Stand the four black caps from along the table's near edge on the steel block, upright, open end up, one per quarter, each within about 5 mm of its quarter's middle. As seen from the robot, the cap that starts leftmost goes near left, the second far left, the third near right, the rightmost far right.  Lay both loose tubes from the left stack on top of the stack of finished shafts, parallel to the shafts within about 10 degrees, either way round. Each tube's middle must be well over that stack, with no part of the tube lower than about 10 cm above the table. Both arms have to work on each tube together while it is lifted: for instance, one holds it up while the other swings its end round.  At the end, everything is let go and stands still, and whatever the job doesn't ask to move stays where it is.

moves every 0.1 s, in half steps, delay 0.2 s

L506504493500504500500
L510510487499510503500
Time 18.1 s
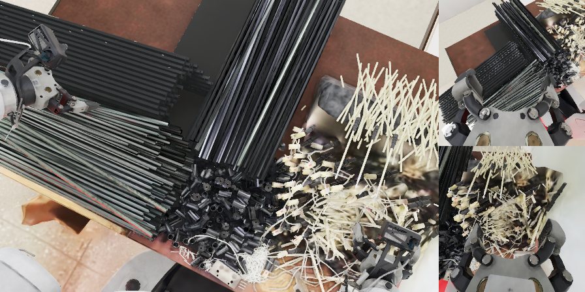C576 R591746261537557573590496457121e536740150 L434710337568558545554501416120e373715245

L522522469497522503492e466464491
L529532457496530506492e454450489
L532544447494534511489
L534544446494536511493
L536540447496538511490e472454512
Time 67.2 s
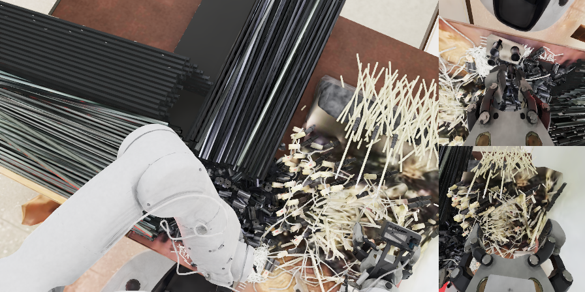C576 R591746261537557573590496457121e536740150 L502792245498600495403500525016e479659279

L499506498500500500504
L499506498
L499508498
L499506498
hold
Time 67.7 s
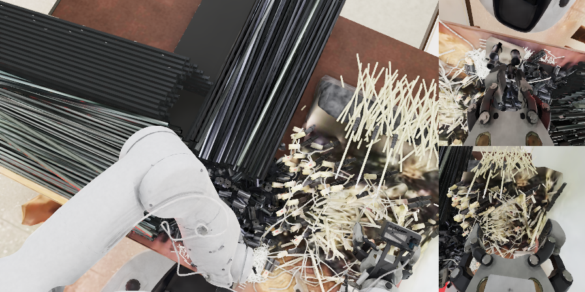C576 R591746261537557573590496457121e536740150 L502794244498600494403500525016e479661279

hold
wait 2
L497500499502508499490
L496500495500516500490
L492500492500520500504
L494500496501520502500
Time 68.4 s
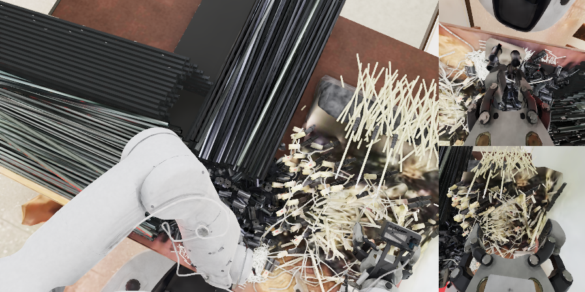C576 R591746261537557573590496457121e536740150 L502794244499600495404500528016e480662279

L494502496501512502500
L498506501e493512509
L501504502e490512513
L499502498498498501490
L499500498498500501514
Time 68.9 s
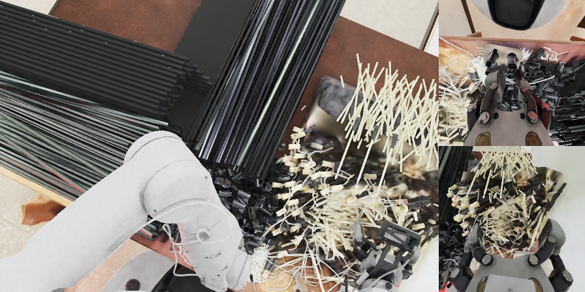C576 R591746261537557573590496457121e536740150 L501795243498600496408500539016e481662278

L500500500500500500505
hold
hold
hold
hold
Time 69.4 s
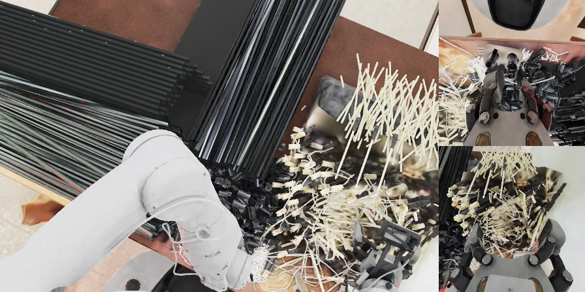C576 R591746261537557573590496457121e536740150 L501795243498600496408500539022e480663279

hold
L499490498
L500480500
L501458502
L502442504
L489450511
L478466520500498500500e470470526
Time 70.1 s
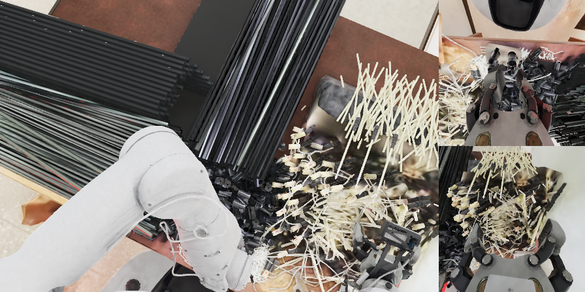C576 R591746261537557573590496457121e536740150 L501790242497600495408499538022e479659280

L459474531494490502500e456476539
L449474537490484502500
L449478539493484503500
L447480540491482504500
L443482540486478504500
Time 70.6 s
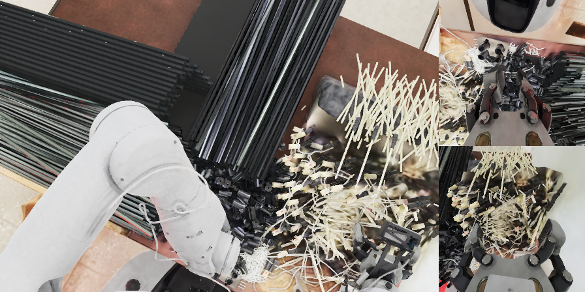C576 R591746261537557573590496457121e536740150 L493782248497599491405500532022e469651287

L451486538488478503500
R494500502502500504500 L450484536490478502500
R489500505504502505500 L445482539487476501500
R487500506505502507500 L450484536487480501500
R476500510507504512491 L450486536489480500505
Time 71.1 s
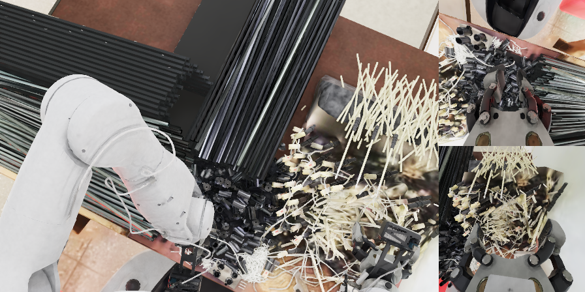C576 R590746261537557574590497457121e536741150 L480778257497598479401500514022e454646295

R466500517512506517491 L445486539491476499505
R460500519512504517494 L443488540492476501500e414490517
R460502517512504517491 L444490537494478501500e414492513
R458500518512506519492 L440492537496476500500
R456502519513506520494 L435492536496474500500
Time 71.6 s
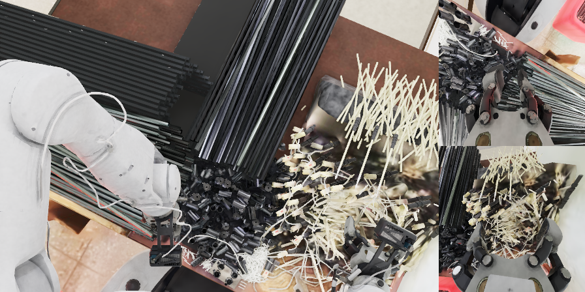C576 R584746264534555577588511454112e530742152 L467775266501595470400500495025e436642300

R456500519514504522491 L435494536500474500500
R456502519513504520492 L435496536503476501500
R456500519513506520495 L434498533503476501500
R471502513508504514500 L461498521502486499500e449496492
R472502512507502512492 L458498520502486499500e448498490
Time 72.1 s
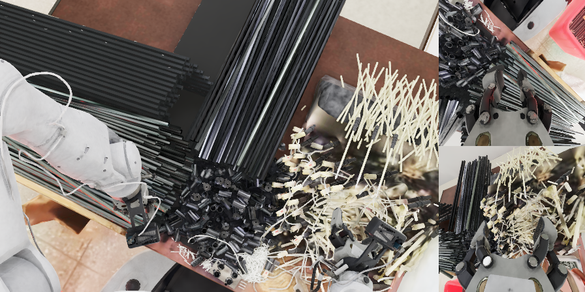C576 R574746269529551581582531452098e521742154 L451774275507595470403499474025e417639300

R465500515512504517492 L448498527503480501500
R456502519513506520494 L434500533503476503500
R472504510507504512500 L462500523504486500500
R472504512506502513492 L458500524504486500500
R465502515510504518492 L447500529504482500500
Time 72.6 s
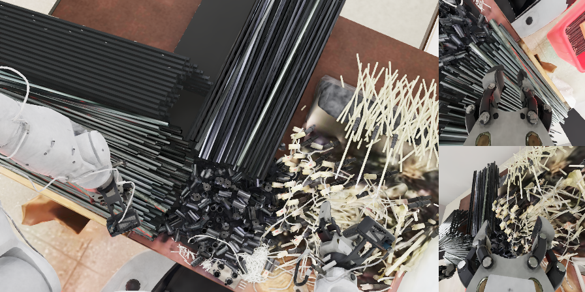C576 R567746272526547585575546452090e512741156 L438774280511596473409499460025e405637296

R456502519514506522495 L432500535503476503500
R470504511508504514500 L459500526503484501500e467496484
R472504512507504512492 L459500526503486501505e467496484
R466502517512506517492 L447500529504482500505
R454504520511504521494e476492495 L431500538506476504500
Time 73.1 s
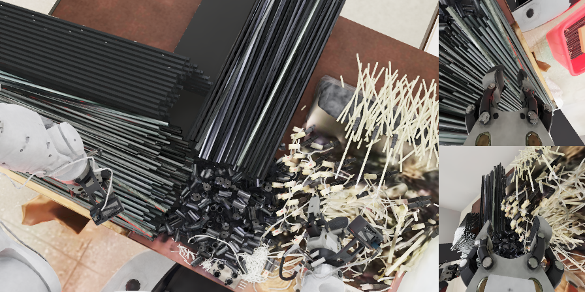C576 R560746276523543587567558454082e505740157 L426774286513596477415499447026e397636293

R472504510506502513500e500498489 L457500523503484503500
R472502510507502512492 L460500524503486501500
R467502514512504517492 L447500529503482501500
R456504519511506521494 L430500539504476505500
R472504510506504513500e502500488 L458500524503486503500
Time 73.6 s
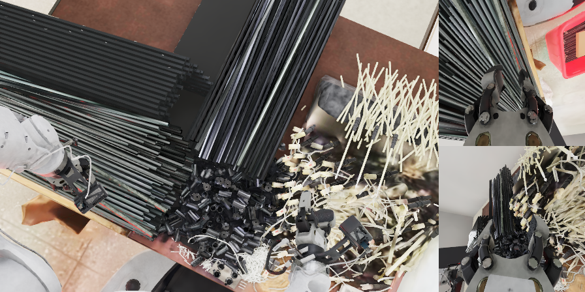C576 R552746279522537590556571457071e501739156 L414774292515597482424499435030e393635290

R468504512508502514492e509502485 L460506524503488501500
R463502516511504515492 L449510528503484501500
R456502519512504519495 L436514534503480503500
R472502512507502512491e505500491 L462508518503488501500e482510494
R472504512508504514492e509502490 L462516518503492503500
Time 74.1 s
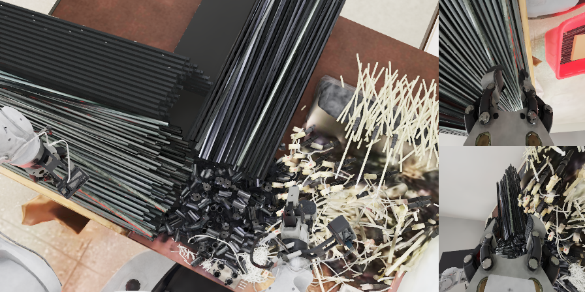C576 R544746283521532592544582462061e497737155 L401776300515598486435500424030e390636289

R480500509506502508495e515504489 L478514514e487516499
R468502512507502512500 L468518516501494502500
R483502507505502507500e510504493 L480512509e489514500
R475502508504500509500 L472514512501494502500
R483500507505500507500 L480512509
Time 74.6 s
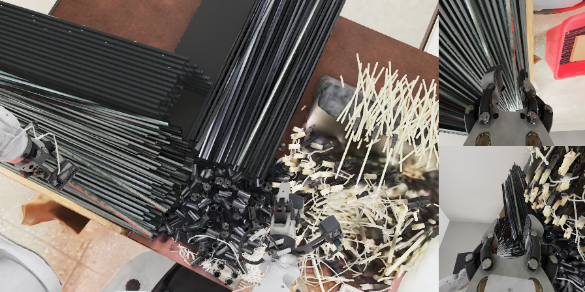C576 R538746286521528594534588466054e497737154 L393779304515598489440500420030e386639288

R479498511506502508494 L476516510501496502500
R480504509504504509494e501500497 L479516511501496502500
R483502505503502507500e518506492 L485510506e491512499
R486502504504500505500 L489508505
R488498507504500505500 L487508506500498500500
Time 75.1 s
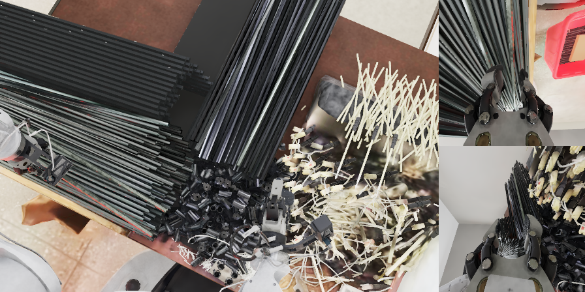C576 R534746288521525594527591469049e497737153 L388782306514599490443500418030e383643288

R487500506 L485510506
R489500505502500506500 L489508505500496500500
R493502503e512504497 L493506503
R493502503e515504496 L494504502
R493500503503500501500 L493504505
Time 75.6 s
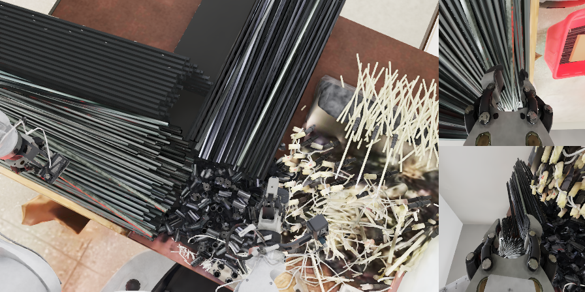C576 R532746289521524595523593472048e498737153 L385784307514599491445500417030e382646288

R491498504 L491506504
R491502504502502504500 L491506504501498502500
R492502501 L494504502
R494500501e509504496
Re514504496
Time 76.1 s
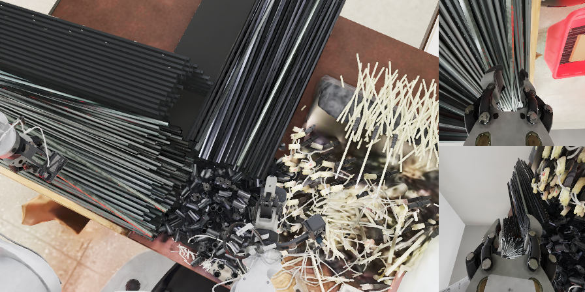C576 R531746290521523595521594473048e499737153 L384785308513599491446500416030e381647288

hold
hold
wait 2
L499504498
L499508498
L499512498
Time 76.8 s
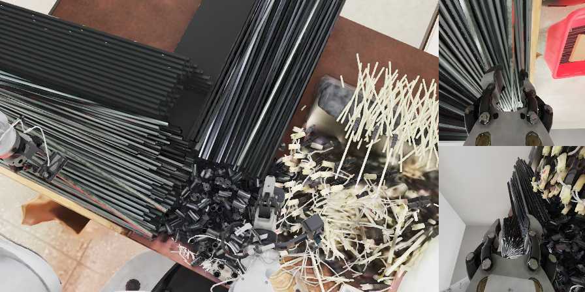C576 R530746290521523595521594473048e500738152 L384786308513599491446500416030e381647287

L498508501
L497508499
L497510499
L499512498
L500508500
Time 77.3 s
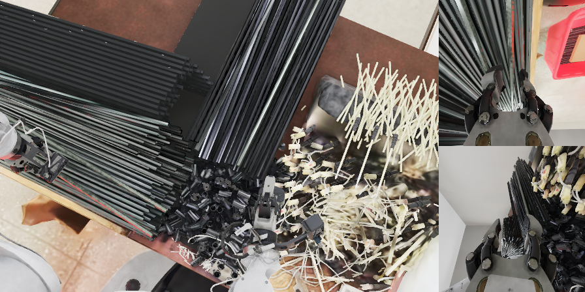C576 R530746290521523595521594473048e500738152 L383788308513599491446500416030e379649287

L500508500
L500508500
L500510500
L498508501
L498508501
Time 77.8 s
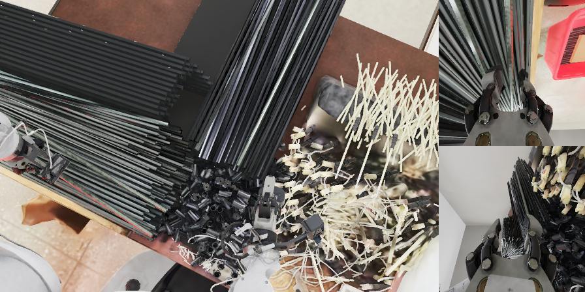C576 R530746290521523595521594473048e500738152 L383790308513599491446500416030e378652286

L500506500
L500506500
L500504500
L498506501
L500506500
